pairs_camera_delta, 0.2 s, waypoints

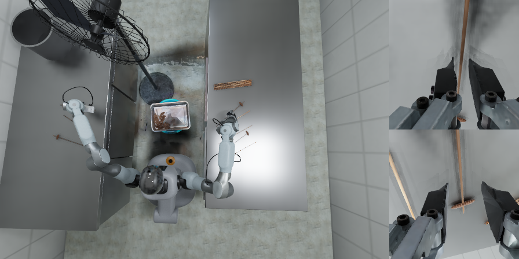R 287 -127 1294, 29 -46 84, -57 -79 -23, 29. L -848 -162 1327, -42 -9 90, -15 99 3, 12. Camera 2109, 0 -11 -99

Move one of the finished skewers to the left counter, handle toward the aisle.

R: position x=+10 y=-13 z=+17 rotation rx=+0.2 ry=-0.3 rz=-0.3 grip=-11 | L: position x=+0 y=-1 z=-8 rotation rx=+0.0 ry=+0.5 rz=-0.1 grip=+1
